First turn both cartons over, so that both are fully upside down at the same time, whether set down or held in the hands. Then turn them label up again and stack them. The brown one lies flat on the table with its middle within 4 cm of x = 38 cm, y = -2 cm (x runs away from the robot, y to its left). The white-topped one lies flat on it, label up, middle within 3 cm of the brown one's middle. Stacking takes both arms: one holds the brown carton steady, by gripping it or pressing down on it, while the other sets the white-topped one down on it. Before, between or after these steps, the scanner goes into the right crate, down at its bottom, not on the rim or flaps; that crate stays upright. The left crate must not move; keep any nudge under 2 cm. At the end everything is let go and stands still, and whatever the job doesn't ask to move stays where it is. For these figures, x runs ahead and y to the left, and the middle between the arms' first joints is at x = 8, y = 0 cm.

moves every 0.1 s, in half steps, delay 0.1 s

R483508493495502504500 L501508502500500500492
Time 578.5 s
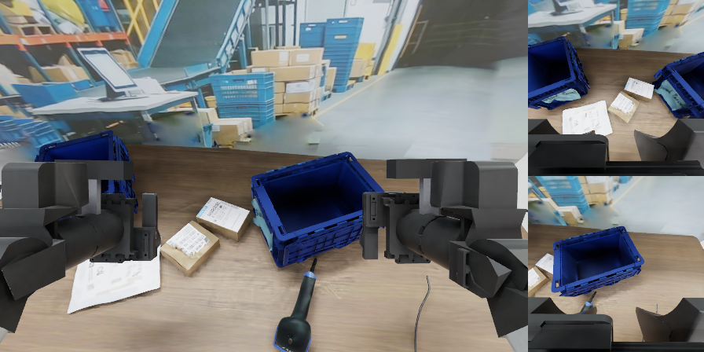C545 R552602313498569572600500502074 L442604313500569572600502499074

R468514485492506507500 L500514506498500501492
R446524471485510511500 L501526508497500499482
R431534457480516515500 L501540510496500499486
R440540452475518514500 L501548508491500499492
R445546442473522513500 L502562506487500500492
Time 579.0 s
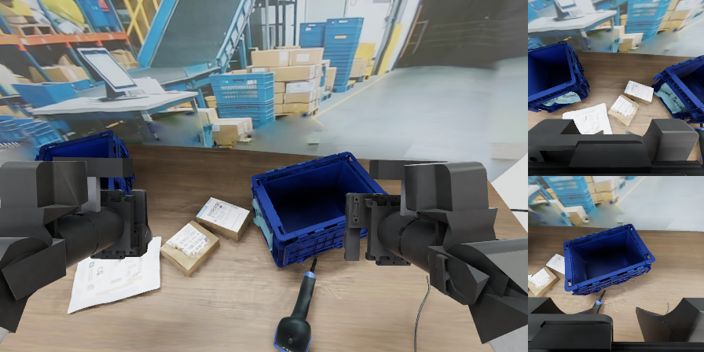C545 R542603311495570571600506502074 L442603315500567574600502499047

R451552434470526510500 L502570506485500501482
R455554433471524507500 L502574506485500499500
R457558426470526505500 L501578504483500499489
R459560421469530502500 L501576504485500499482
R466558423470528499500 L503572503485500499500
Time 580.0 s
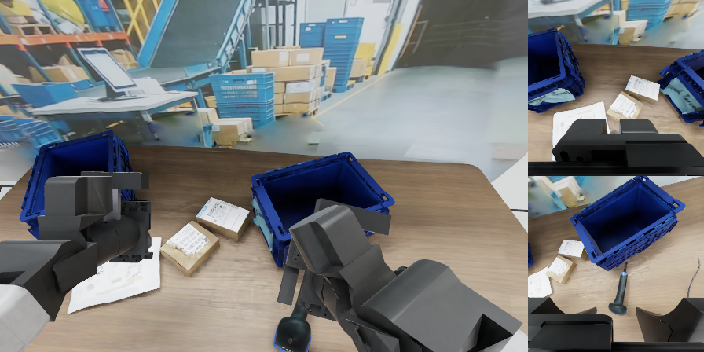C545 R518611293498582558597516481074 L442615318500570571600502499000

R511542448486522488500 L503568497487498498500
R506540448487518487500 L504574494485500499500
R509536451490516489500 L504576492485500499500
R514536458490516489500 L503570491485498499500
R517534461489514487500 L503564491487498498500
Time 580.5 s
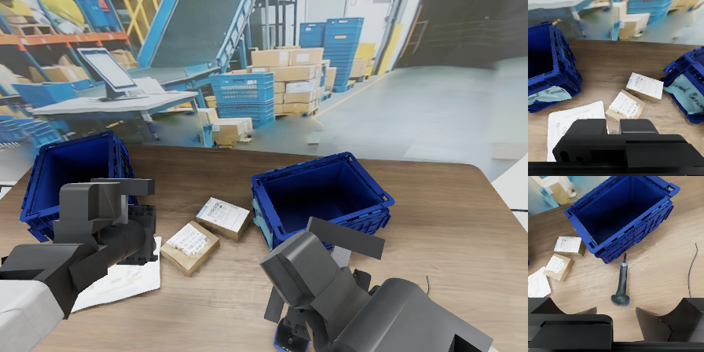C545 R515613287503583556595515473074 L442621319500571570600502498000

R517530463490514489500 L503562491487498498500
R516530465490512489500 L505562490487500498500
R516532465491510486500 L505564488484500497500
R517530469491508486500 L504560486484498497500
R521530474491508486500 L504554486485498499500
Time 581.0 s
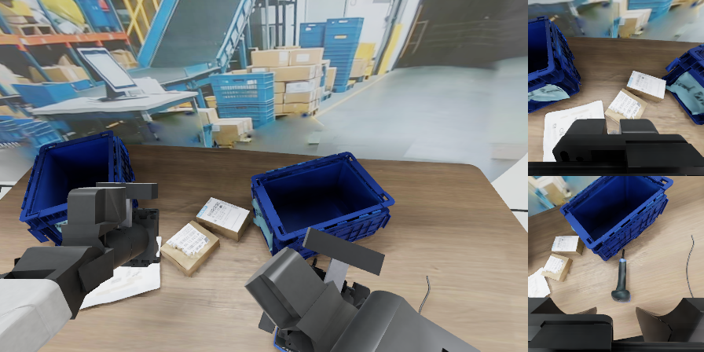C545 R513614283505583556594515469074 L442624320500571570600502498000

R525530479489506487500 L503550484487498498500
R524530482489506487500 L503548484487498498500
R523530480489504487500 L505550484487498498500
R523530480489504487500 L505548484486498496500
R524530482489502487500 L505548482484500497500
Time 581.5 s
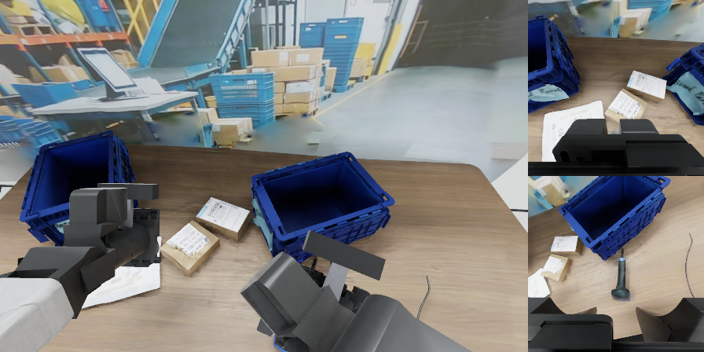C545 R513614283506583556593515467074 L442624320500571570600502498000

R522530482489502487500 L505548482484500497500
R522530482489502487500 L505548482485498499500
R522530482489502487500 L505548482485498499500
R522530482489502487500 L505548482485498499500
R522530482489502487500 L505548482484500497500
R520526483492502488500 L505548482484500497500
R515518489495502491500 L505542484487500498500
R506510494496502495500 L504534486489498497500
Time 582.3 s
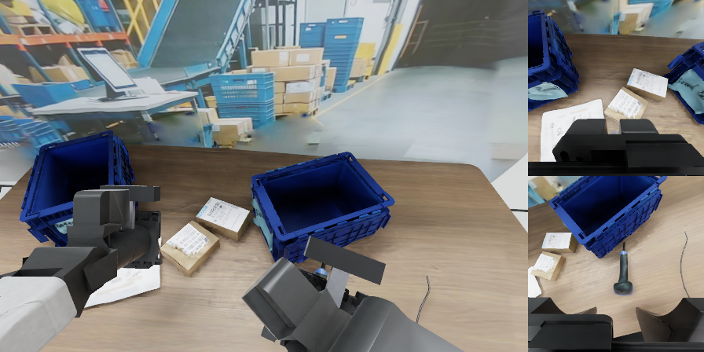C545 R515616281510584553594510466074 L442626320500572569600502498000

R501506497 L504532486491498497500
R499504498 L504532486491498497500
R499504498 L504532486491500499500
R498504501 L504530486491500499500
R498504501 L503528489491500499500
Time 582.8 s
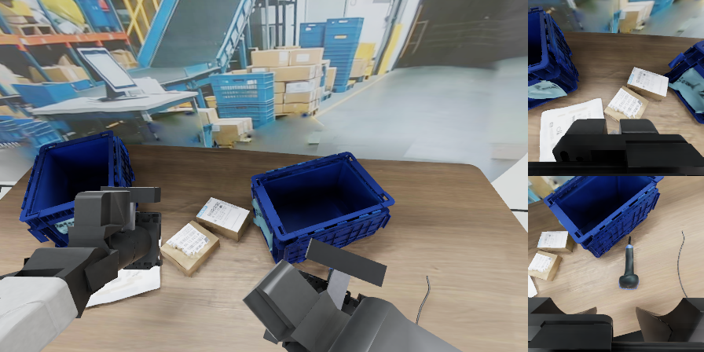C545 R516617280511584553593509466074 L442627319500573568600501499000

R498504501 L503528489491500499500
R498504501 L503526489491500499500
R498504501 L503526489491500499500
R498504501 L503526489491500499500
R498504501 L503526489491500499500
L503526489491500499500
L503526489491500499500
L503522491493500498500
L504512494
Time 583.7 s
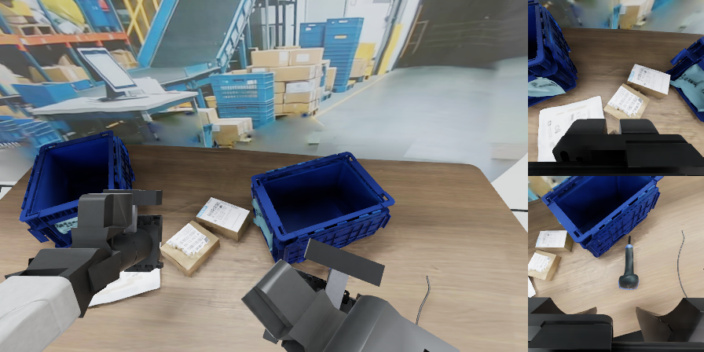C545 R516617280512585552593508465074 L442629318500575566600501499000

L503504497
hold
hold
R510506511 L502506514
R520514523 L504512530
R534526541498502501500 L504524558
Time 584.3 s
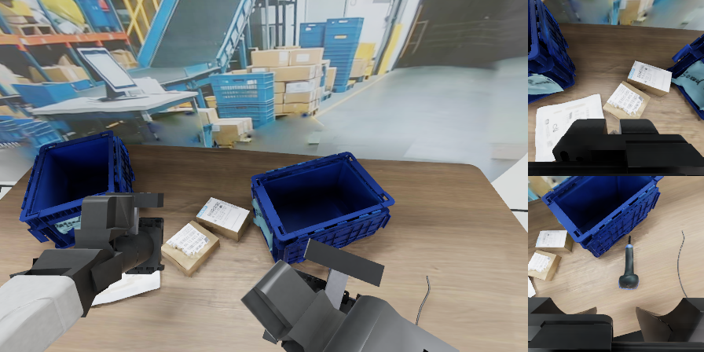C545 R517618280512585552593507465074 L443632318500576565600501499000

R542532558499502504500 L505520580
R527522552501498508500 L506498582511500501500
R520524556501494510500 L507486592516500499500
R520526563501494510500 L506486597519500500500
R519524557501494510500 L506488584517500501500
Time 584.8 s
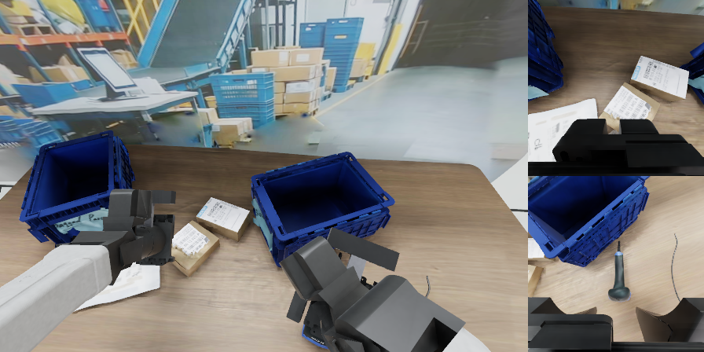C545 R527624288517586548591505459074 L443641327500580560600501499000

R521530558503494510500 L505500561515500499500
R522532562503492510500 L505502542513500500500
R519542559503492510500 L503506535513500500500
R511548553505492509500 L502516527508500499500
R496548539507490508495 L502524508500500500500
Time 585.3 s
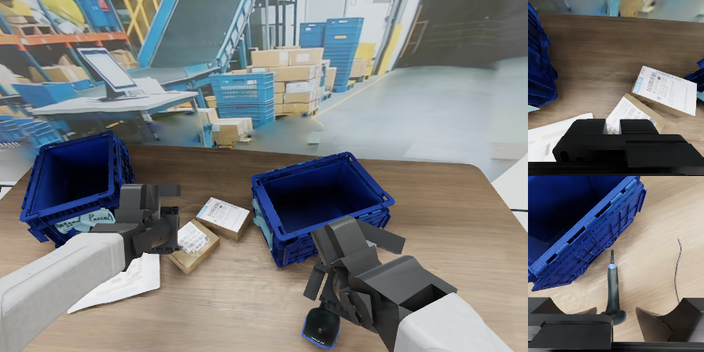C545 R534632297518588545590504456074 L443644334500577564600500499000

R490546533509492508495 L503530491492500501500
R492544532509494508500 L503540476485500501500
R494544533509494508500 L502548466481500500500
R494544533509496508500 L503556457475500502500
R494544533509496508500 L504564446471500501500
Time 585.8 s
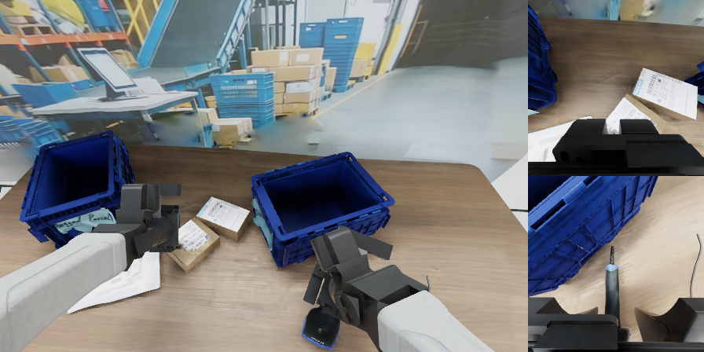C545 R535643299516588544591504458069 L443644336500576565600500499000

R493526530511496507486 L511566436468502500500
R494510527511496509486 L520568424466502498500
R493496525511496509460 L527570414464504499500
R496494520509496508460 L536574402461504498500
R497494516506496506460 L545574386459506497500
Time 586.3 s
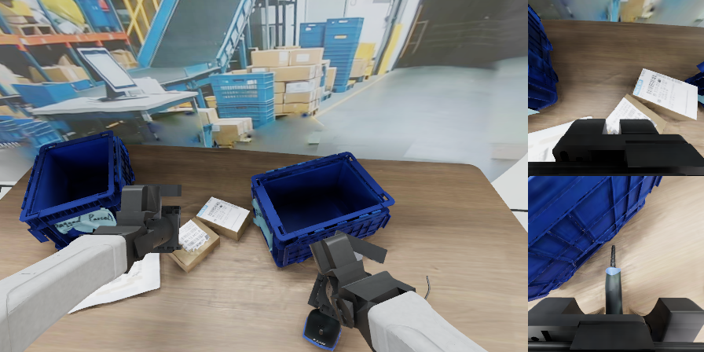C545 R534648301515588546591506459029 L443644336499575567600502500000

R498496513506496504472 L555574373456508493500
R498496513506498504472 L549572379454508494500
R498496513506498504472 L548572371454506494500
R500496513506498504490 L548570362455504498500
R498496513506498504490 L541570367455504498500
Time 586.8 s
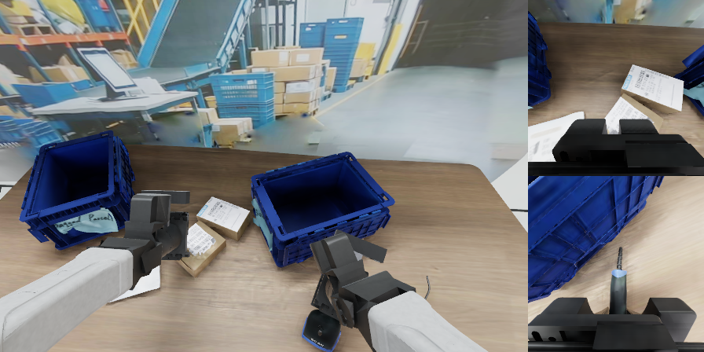C545 R534648301514588546591507459029 L450644331501573568600501498000

R500496513506498504490 L542570364454504500500
R498496513506496504490 L536568364454500502500
R500496513506498504490 L527568369454500502500
R502486506506498504490 L529566364455502504500
R504474499506498504490 L527566363456500506500
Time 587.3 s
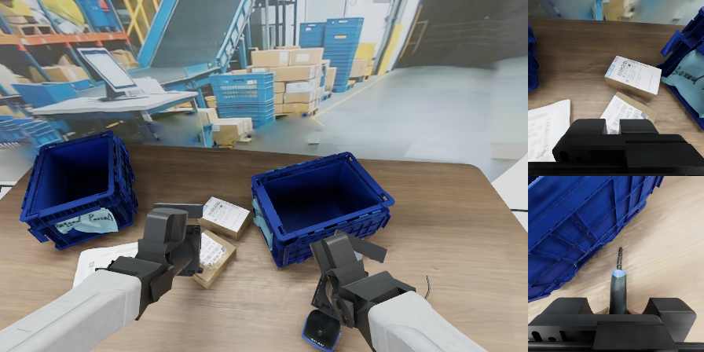C545 R534648301514588546591507459029 L458644323504573569600499496000

R504476499506498504490 L517566370456500506500
R508450485506500504490 L518564368456500508500
R513428475508502504490 L517562366456500508500
R513404475512510505490 L524560360457502510500
R510388486516518505490 L522560360457502510500
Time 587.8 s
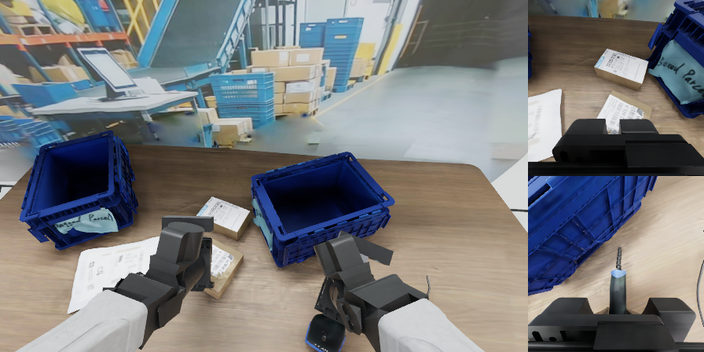C545 R535642296515587546591507458028 L467644314505573569600498495000

R508394498516522505490 L511558372459500511500
R506390504520526504490 L505558374460498513500
R504390501520528504490 L503556375462498512500
R504396499518526503490 L501554380463500514500
R502394514520524504490 L499552380463500514500
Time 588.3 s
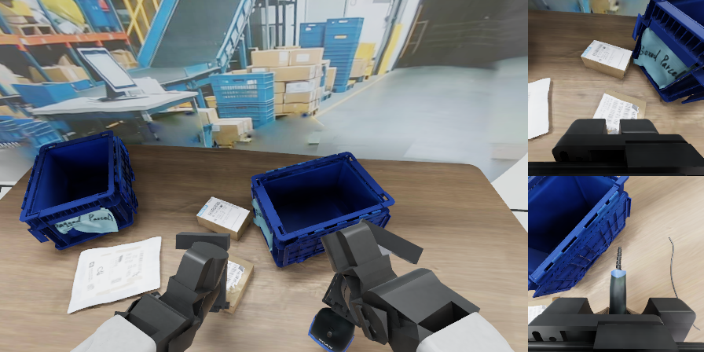C545 R536626296521584550584511447028 L475644305506573568600497494000

R502394527521520506490 L500552382463498516500
R502404531521516506490 L495552386465500516500
R499408542519514506490 L495550386465500516500
R498416551516512505490 L493548387468500517500
R498426551514510504490 L493546393468500517500
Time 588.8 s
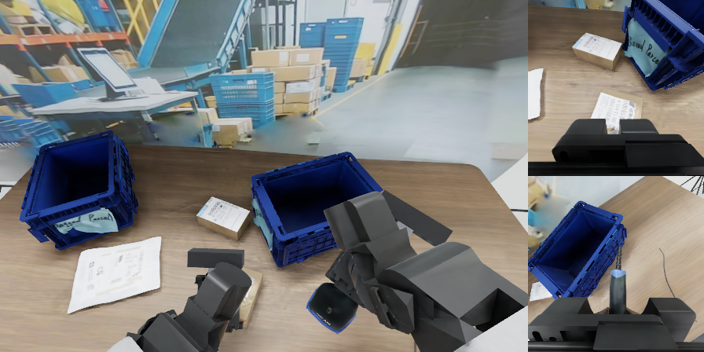C545 R535611301523580556579518441028 L482644298506573568600497494000

R499422555516510505490 L480548406468500517500
R501418556516510505490 L466548421468498517500
R503422556515512506490 L462548428468500517500
R506422563516512505490 L464534434472502518500
R507426567514512504490 L466524440474502517500
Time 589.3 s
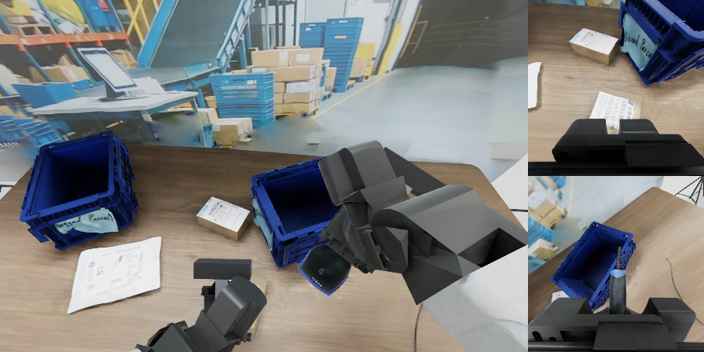C545 R533598313524576560576524440028 L484644294505573568600496496000

R508432563514512504490 L466516442476502516500
R508438571511514503490 L470494453482500514500
R510446575511514503490 L474472466488500514500
R509452573509514501490 L477462476491500511500
R512468576507514502490 L485444501498500507500
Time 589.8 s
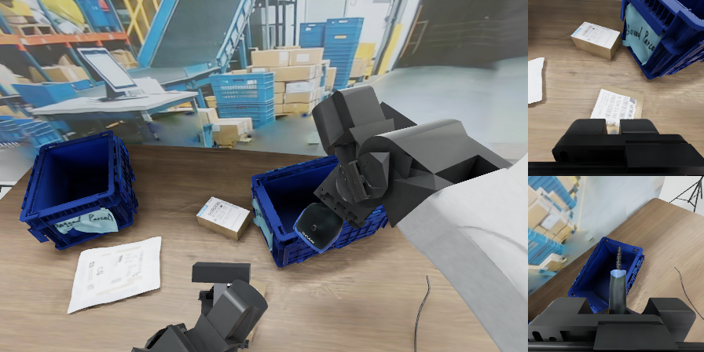C545 R531590325527574562573527437028 L483644290503577564600500496000

R513480578504514501490 L493428523505498503500
R513486573504512501490 L499422536508498499500
R515500573502512499490 L494430559506504500500
R516508568502512499490 L482448573499508504500
R518510568502512499490 L477464577494512506500
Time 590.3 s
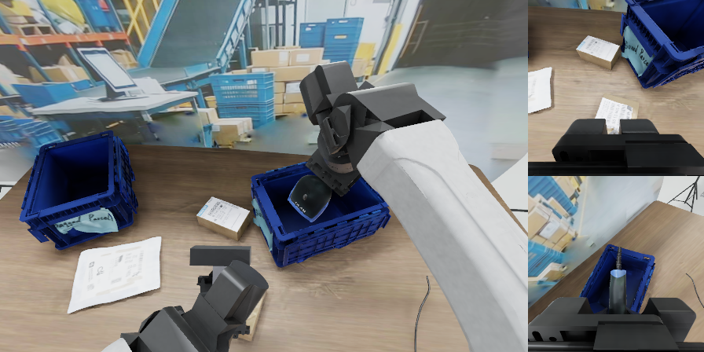C545 R531592342531574559569525432028 L483634297502576565600498498000

R520518567500512500490 L477472577494518506500
R522524567499512498490 L479472576493522504500
R522526562499512498490 L479470576497522503500
R521514539502510499490 L476468581501522502500
R521496518504508499490 L469470579501522502500
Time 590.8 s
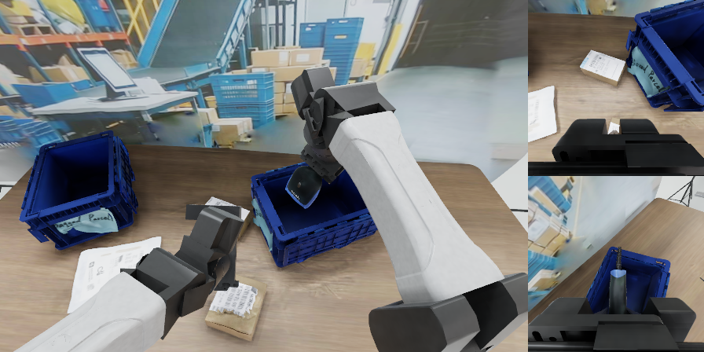C545 R531600353535576555566522428028 L478632312504579561600499494000

R520480504506506500490 L469470579503520501500
R518474505509506501490 L463468581507520502500
R515474508509504501490 L462468578509520501500
R515474508509504501490 L461470576509520501500
R515474508509504501490 L474470563509518501500
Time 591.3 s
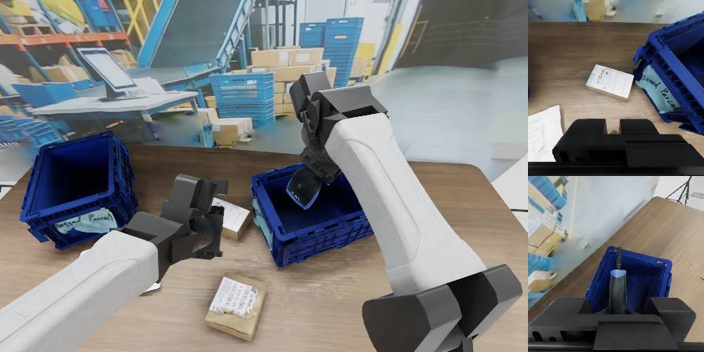C545 R531602354536576553566520427028 L470631325508580560599499488000

R515474508509504501490 L478470555511516503500
R515474508507504502490 L480470549511514503500
R515474506507504502490 L478472547511512503500
R511480507507502502490 L474472549511510503500
R507498502 L477472545513510500500
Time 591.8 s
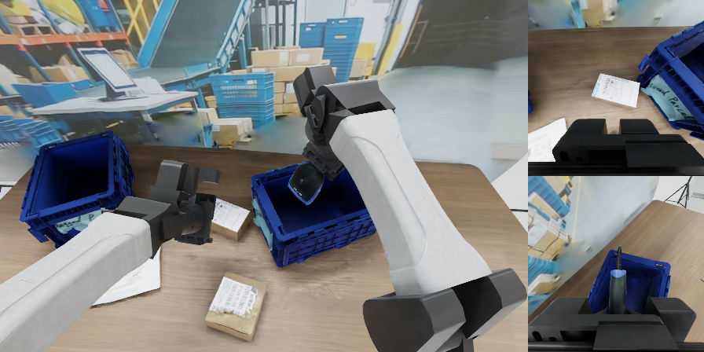C545 R533598355536575555565523427028 L465630332512579560598499482000

R504502501 L482470542513508500500
R505500503 L486470540513508502500
R503494503 L486470540511508503500
R504492505 L484470541511506503500
R504492505 L483470539511506503500
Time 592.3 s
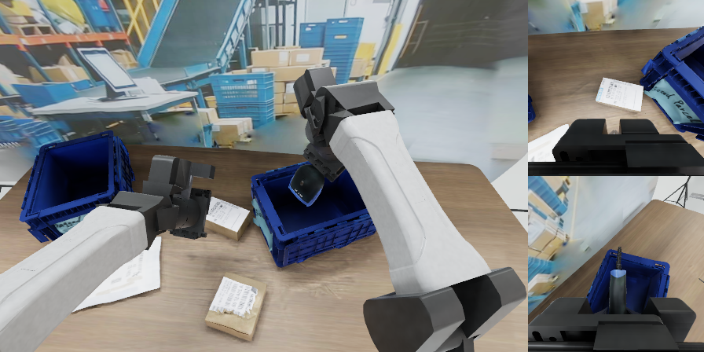C545 R533599354537575554565521427028 L463630336514578560598498479000

R504492505 L485472530511504503500
R504492505 L489474525509504503500
R504492505 L493476523509504501500
R504492505 L493476523509504501500
R501490504 L493476523509504501500
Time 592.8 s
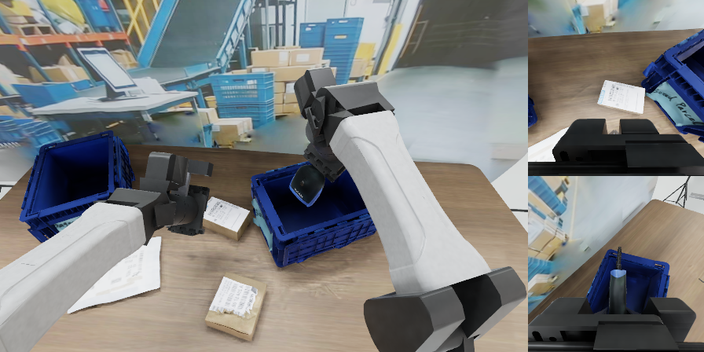C545 R533600354537576554564521426028 L462630337514578561598498479000

R499486504 L491474524509502503500
R496484501 L491474524509502503500
R496484501 L491474524509502503500
R496484501 L491474524509502503500
R496484501 L491474524509502503500
R496484501 L491474524509502503500
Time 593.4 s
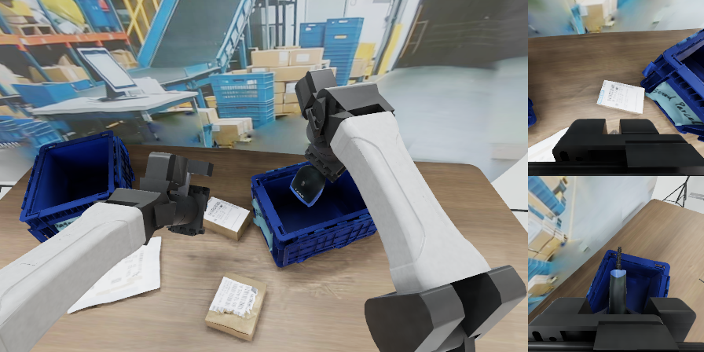C545 R534600355537576554564521426028 L462630337515578561598498478000

R496484501 L492478520509502501500
R496484501 L493488511
R496484501 L496498506
R496484501 L501498502
R498484501
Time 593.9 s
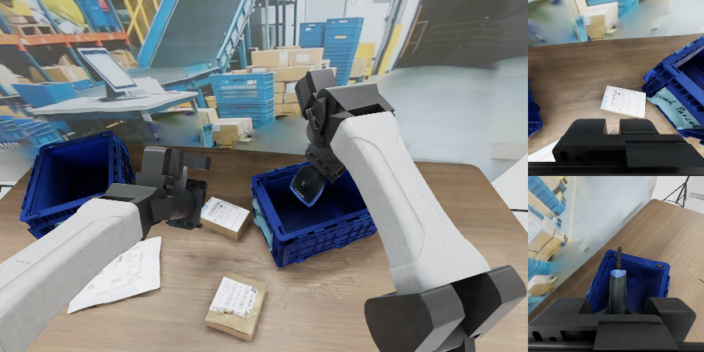C545 R534600355537576554564521426028 L461627339515576563597500478000

R496484501
R496484501
R496484501
R498484501
R498484501
R496484499
R496484501
R496484501
R496484501
R489492504508506504490 L502504518500502500500
R481500506508510506490 L502508539502506499500
R480522509506514506490 L505514566504510499500
R484544509499514504490 L507518580506512498500
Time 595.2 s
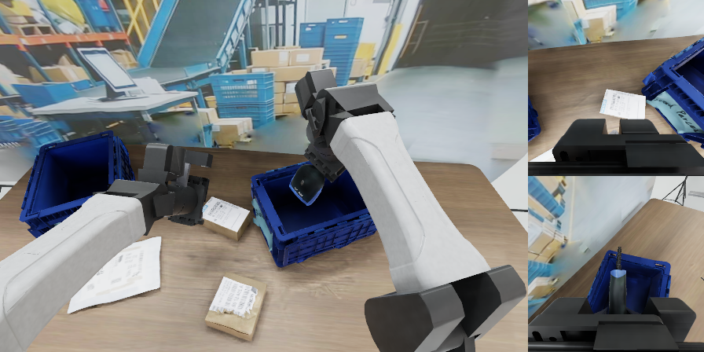C545 R534601355538575554562523425028 L461627343516575564597500476000

R482556508497510503490 L509518579506514500500
R480558509497510503490 L511516580506516500500
R478570511494508502490 L512514582506516498500
R478566511494508502490 L510512577506514498500
R477574514492508502490 L513522572502514499500
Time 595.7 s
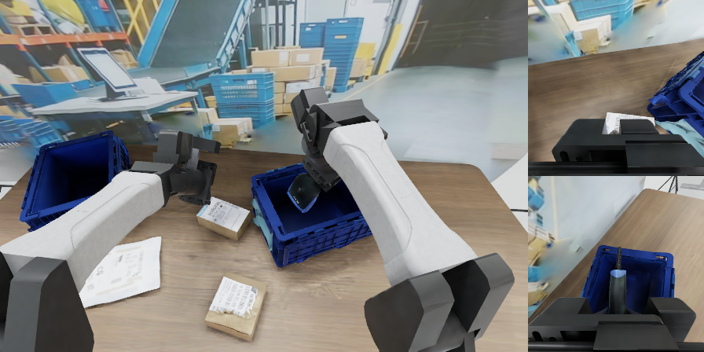C545 R534609356540578549555522420028 L463631361522572566595500468000

R477590514490508501490 L518532568498514501500
R478592511487506500490 L518534549494510500500
R479596507485506501490 L522548535486508502500
R480592509488506502490 L525560525480508504500
R479586507490506501490 L521570514477506506500
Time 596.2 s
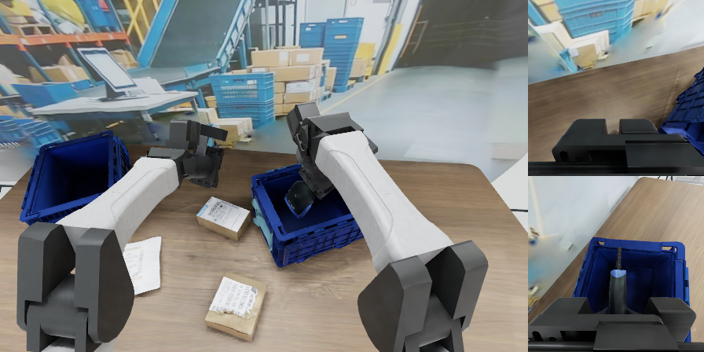C545 R533620358541580543551520416028 L466634380527568568593502462000

R479584507490506503490 L514582491471506507500
R478582505489504504490 L510586465465504509500
R478580505489504504490 L507582458465504509500
R478580503489504504490 L504562448468502511500
R478580503489504504490 L500544441470502510500
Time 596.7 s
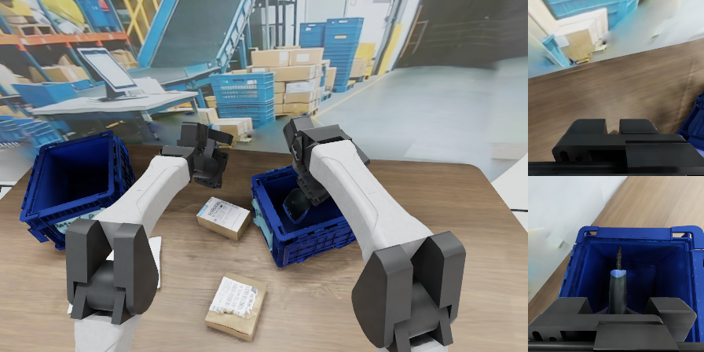C545 R532629359542582539547517413028 L466644381526575561592500461000

R477580501489504504490 L487528435471490509500
R479582500487504504490 L476522432473478509500
R479582499487504506490 L465518423475464508500
R479582499487502506490 L457502419477456507500
R479564499489502506490 L455478426483448507500
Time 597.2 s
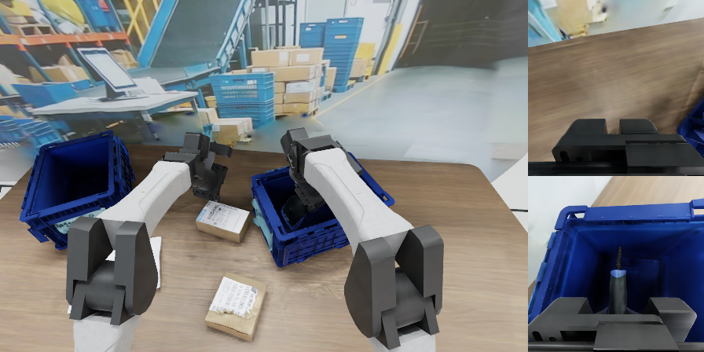C545 R532637360543583535544515412028 L463651373520583552594498467000

R482550497491500505490 L456470435485444507500
R484542495492500502523 L457472434487442504500
R484534497493500504523 L458474429485440505500
R484534497494500502522 L462476422484438503500
R485534494492498502500 L463478419484438503500
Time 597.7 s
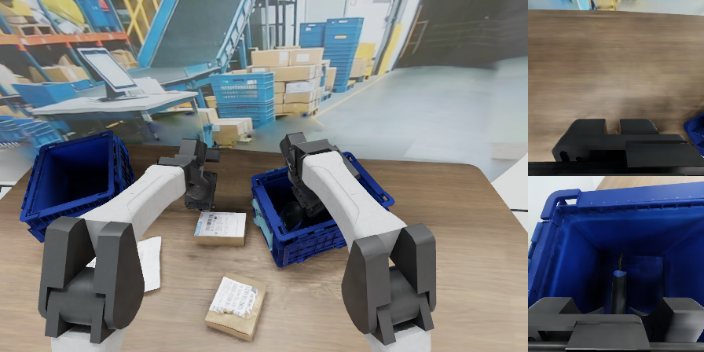C545 R531640360542584534543515411051 L457651363503588548600499497000

R485534494492498502500 L467480412486436502500
R485534492492498502500 L468480409489436504500
R482524489492498502500 L474478407492436502500
R479514486492498502500 L479478410495436504500
R472492478492498501500 L485478415497436503500
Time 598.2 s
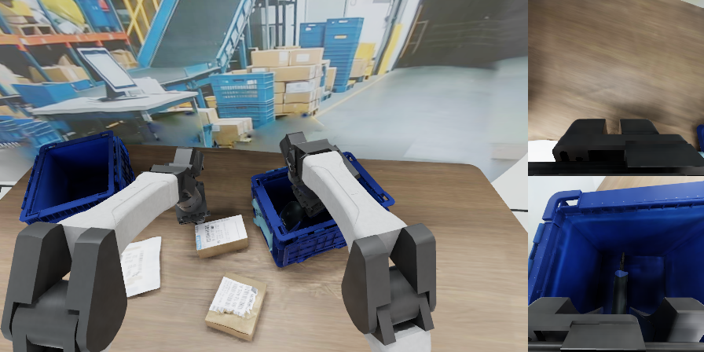C545 R531640361542584535543515411050 L453651351489590542596499527000

R466470473492496501500 L490478419497436503500
R472444471496492499500 L499480420497440503500
R482434470499490496500 L506482416497442503500
R493448466496490493500 L505484425495454504500
R500426466500488494500 L508484426495456504500
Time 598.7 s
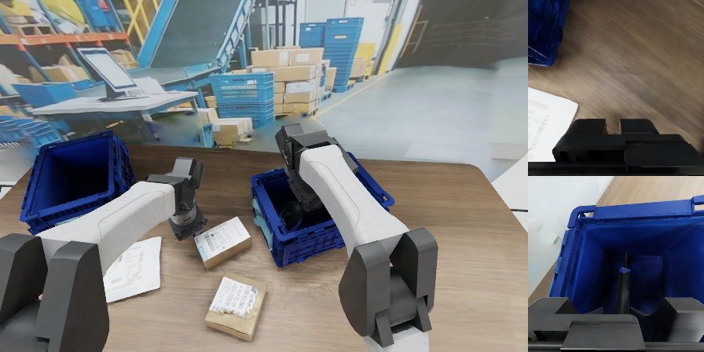C545 R528633360541583537544518412050 L452650341476590536582499557000

R502404468506486492500 L508486426495454504500
R500406468508486493500 L506486427493458504500
R497402465510484492500 L503486438494470506500
R493410460508484493500 L499484452496480506500
R488426464508484493500 L495486459496486506500
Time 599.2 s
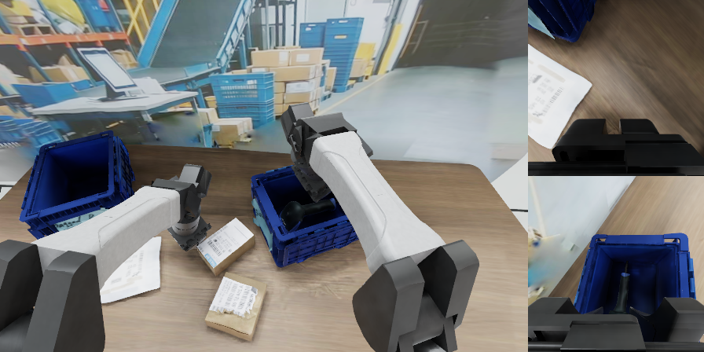C545 R530616358540579546548524416050 L454650335470591530569499572000

R479434454508484498495 L493476465496490506500
R471438442509482501495 L491466467496494506500
R468444445510484505500 L490462470496494506500
R456456436509484514491 L488446475498498507505
R446474431507484523490 L486430482500500506505
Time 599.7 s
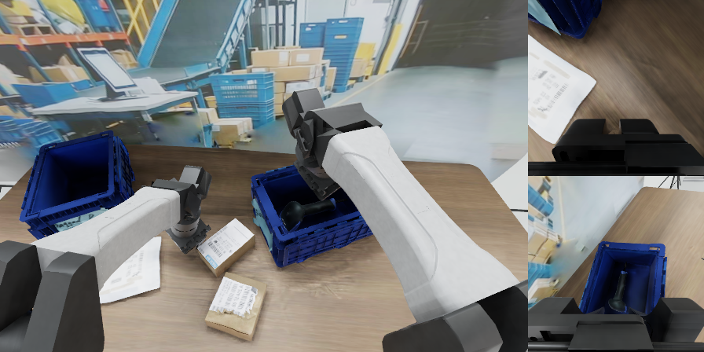C545 R528602348536575555554532422038 L454649333469591527567501574000

R438492419503482528500 L484416488502502506505
R444498443502486525500 L486424490502502506505
R439502448502486527487 L490428482502512508507
R436508445505488530489 L489434474501520510507
R431518424502486533500 L491430471502526512506
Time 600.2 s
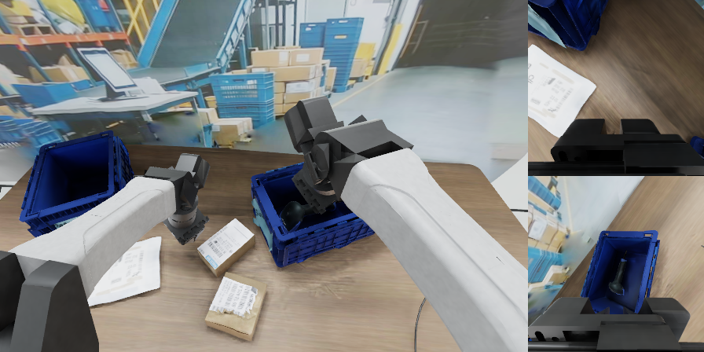C545 R523601336524577559555539426024 L454641335470590531570499572003

R441508441502488527500 L491440473501522510500
R437504449505488528488 L493446471501524510506
R437514449505490530489 L493452471501526510506
R433532429502488531500 L496452468503530510500
R444524445500488525500 L496462470502524506500
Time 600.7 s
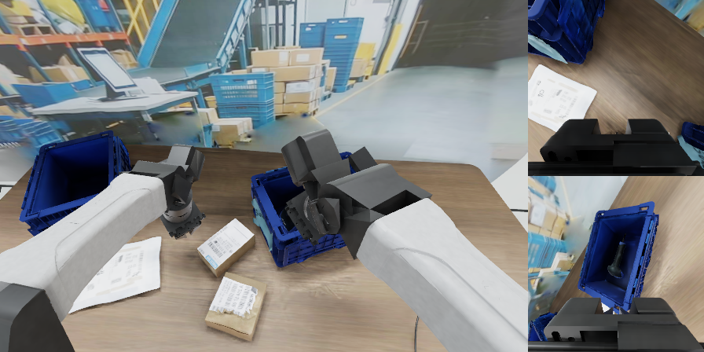C545 R514606322509579561553549430015 L453632334471588539580500560010

R442518450502490527492 L501468470504526505508
R439518448504490530493 L504474473508530504509
R433530429502488533500 L505476471508534504505
R447520446500490525500 L505476477507526502500
R446520450502490525495 L507474483511528501509
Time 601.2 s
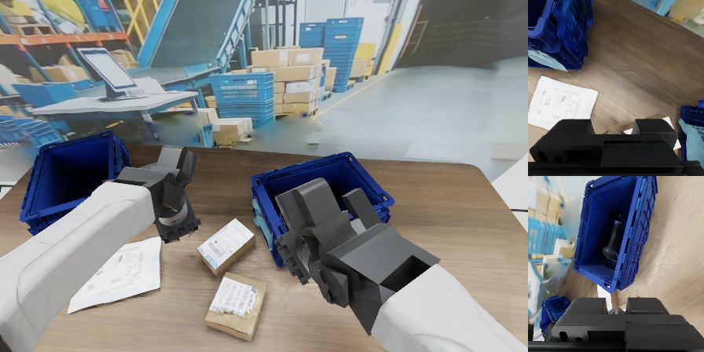C545 R507611311496578563549556433005 L452630330476587544588501547018

R444526451503490528495 L506480481513530500510
R444540436501488529500 L506484473511532501505
R442546431499488530500 L508480472513536500508
R438542438502488531500 L509476476515538501510
R442536443503490528500 L507478477515536501505
